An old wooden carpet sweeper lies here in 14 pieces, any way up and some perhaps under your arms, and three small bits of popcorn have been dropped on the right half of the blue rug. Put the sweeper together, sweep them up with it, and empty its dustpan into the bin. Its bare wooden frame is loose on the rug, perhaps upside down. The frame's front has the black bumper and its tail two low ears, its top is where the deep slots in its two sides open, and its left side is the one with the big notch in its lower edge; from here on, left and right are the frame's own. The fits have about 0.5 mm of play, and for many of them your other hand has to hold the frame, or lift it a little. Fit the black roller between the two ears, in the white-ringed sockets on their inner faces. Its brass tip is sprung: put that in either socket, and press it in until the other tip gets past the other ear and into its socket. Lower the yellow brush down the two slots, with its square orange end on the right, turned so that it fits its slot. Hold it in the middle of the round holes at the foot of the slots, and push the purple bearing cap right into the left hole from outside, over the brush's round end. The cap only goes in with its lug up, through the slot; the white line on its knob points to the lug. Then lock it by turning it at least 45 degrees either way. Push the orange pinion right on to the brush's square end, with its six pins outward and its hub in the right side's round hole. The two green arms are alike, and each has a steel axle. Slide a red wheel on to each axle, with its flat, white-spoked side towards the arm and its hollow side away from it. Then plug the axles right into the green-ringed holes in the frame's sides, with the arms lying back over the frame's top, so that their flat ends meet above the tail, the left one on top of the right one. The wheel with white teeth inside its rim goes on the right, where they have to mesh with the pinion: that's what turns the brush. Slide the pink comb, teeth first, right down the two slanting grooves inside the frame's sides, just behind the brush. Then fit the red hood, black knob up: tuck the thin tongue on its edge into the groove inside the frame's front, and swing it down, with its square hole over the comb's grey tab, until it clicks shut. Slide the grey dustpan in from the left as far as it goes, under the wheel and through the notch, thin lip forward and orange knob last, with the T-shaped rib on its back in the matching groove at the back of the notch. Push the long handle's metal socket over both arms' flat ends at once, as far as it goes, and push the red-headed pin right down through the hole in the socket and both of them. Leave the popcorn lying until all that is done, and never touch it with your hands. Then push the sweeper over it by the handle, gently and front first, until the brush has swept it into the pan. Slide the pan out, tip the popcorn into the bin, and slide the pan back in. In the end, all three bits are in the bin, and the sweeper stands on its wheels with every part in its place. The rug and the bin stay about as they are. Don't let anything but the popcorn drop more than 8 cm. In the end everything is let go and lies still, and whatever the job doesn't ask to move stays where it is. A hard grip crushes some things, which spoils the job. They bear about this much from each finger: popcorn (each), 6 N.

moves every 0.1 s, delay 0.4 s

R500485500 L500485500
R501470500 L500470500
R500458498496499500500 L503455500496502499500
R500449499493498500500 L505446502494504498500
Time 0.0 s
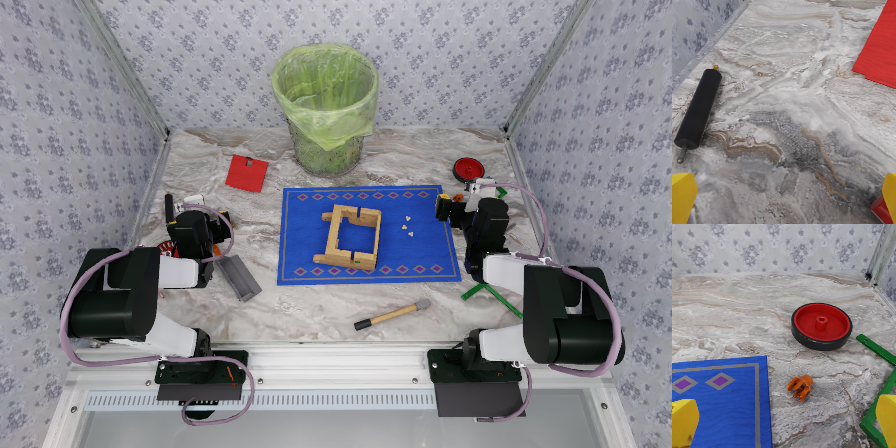C560 R580687379509536593600498492093 L405701371468546583595508531093

R500457494486497500500 L510453499487508497500
R498474487477495500500 L514468491479511497500
R497486481472494500500 L517477485473513496500
R496489477470493500500 L519477483472514496500
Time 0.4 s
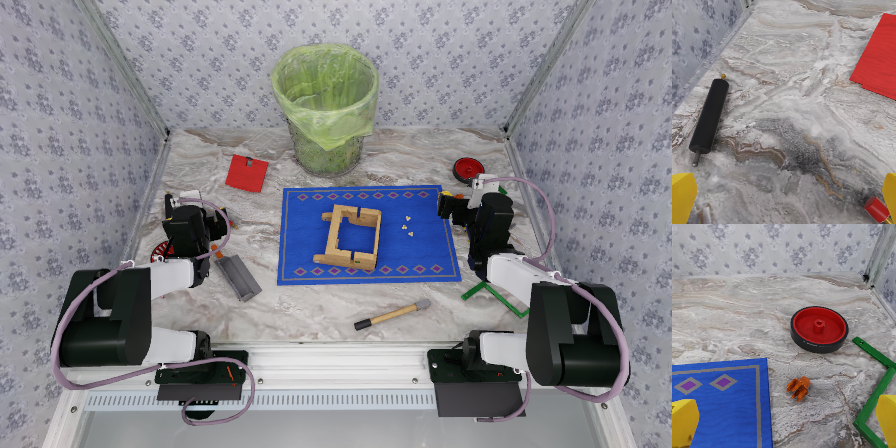C560 R580680378509538592600498492093 L405692371468547583595508531093

R495487475470493500500 L520474481472514496500
R495485475470492500500 L521472480473514496500
R495487475469492501500 L522474479473515496500
R496490473468492501500 L524479479471516495500
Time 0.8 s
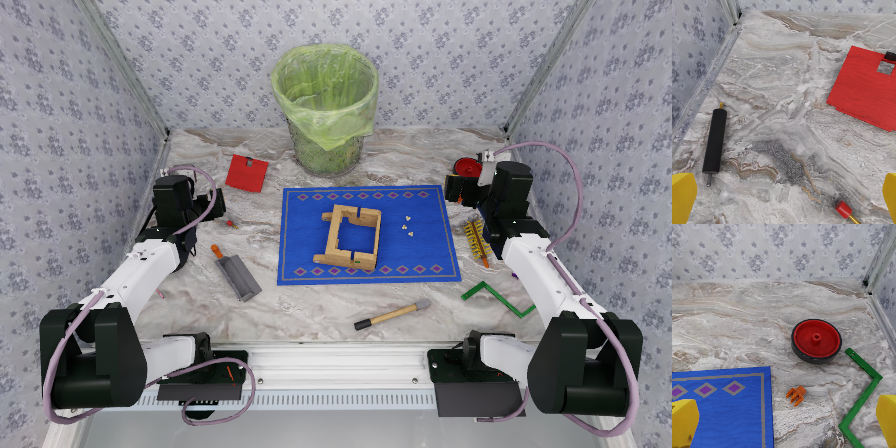C560 R579666378506551586600497495093 L409677373477557579597509522093

R494490471468492501500 L524480477470516495500
R492488470469492501500 L523478477471515495500
R491487469469492501500 L523475475472515495500
R491486467469492501500 L524475473472516495500
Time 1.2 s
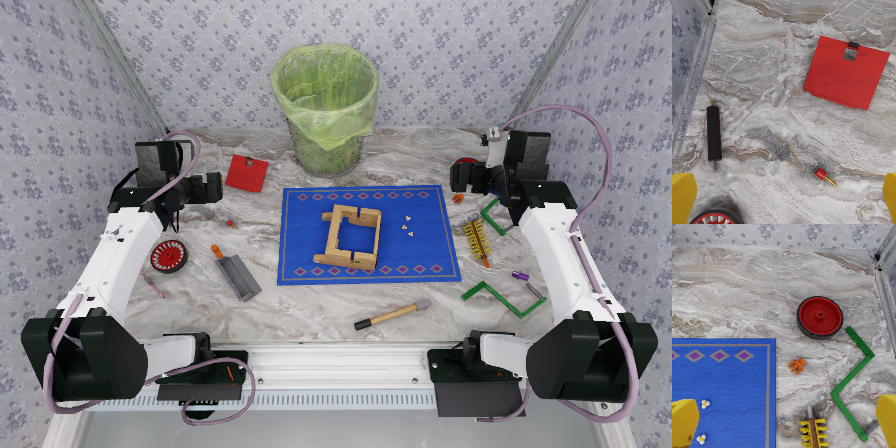C560 R578657375502569573600496502093 L414663372487572568599509509093

R492494470476493501500 L520487474477513496500
R494502473482495502500 L516499475483509497500
R495508475487496502500 L512508476487506497500
R495504484491497502500 L509506483491505498500
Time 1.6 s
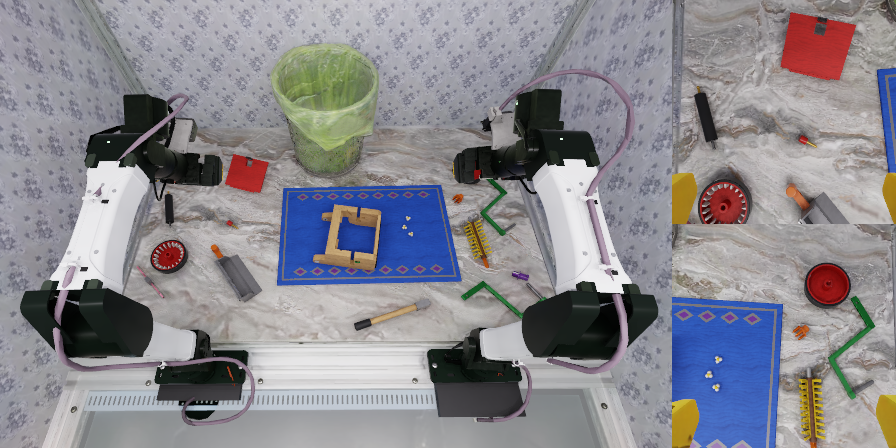C560 R577649373499584554600496509093 L418651372497585552600506496093

R495501491495497502500 L508503490494504498500
R496499494497498502500 L508501494496504498500
R497499496 L507500496498503498500
R498499497 L505499498
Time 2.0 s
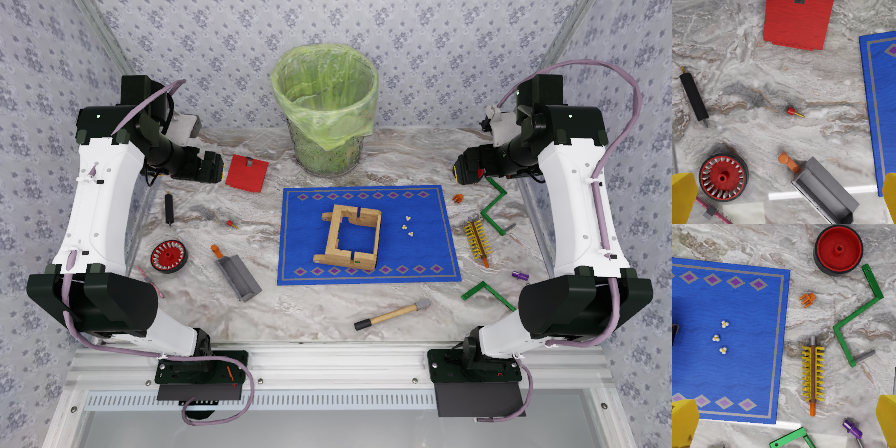C560 R576648368497591541599498512093 L420649367502591540599503490093

L502499499
hold
L500498501
L500498501
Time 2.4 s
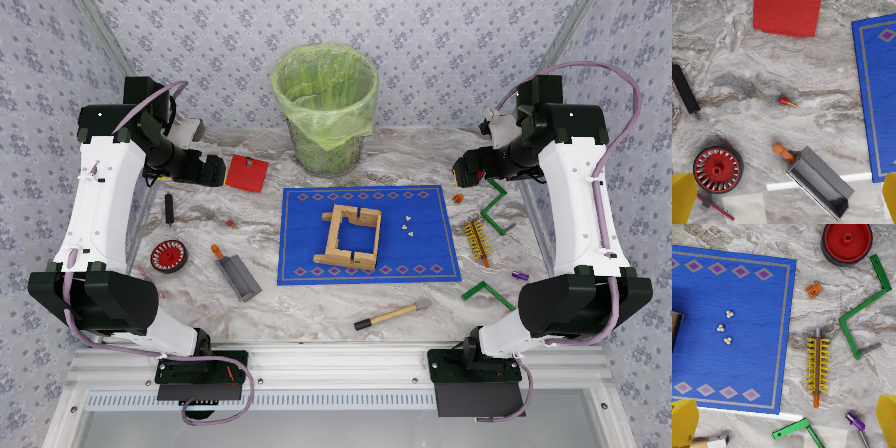C560 R576649366495592538599499514093 L422650365504593537599501487093

hold
hold
hold
R490508499501502500491 L490509504498497500493
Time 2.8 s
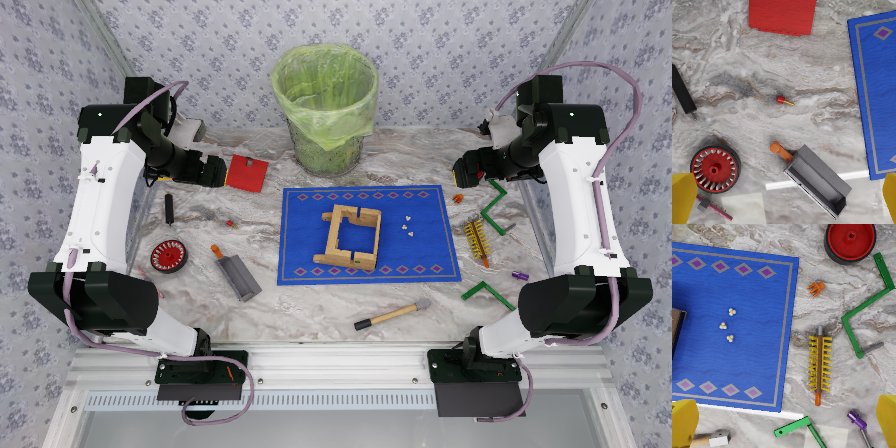C560 R575648365494593537599500514093 L423650365505593536599500486093

R480515497501503500491 L480518508496494500493
R471524495502505500479 L471528512494492500485
R469525494505508499484 L465535515493491500489
R472520496508511498491 L465539517493492500494
R476517499510513498490 L467537518494493500493
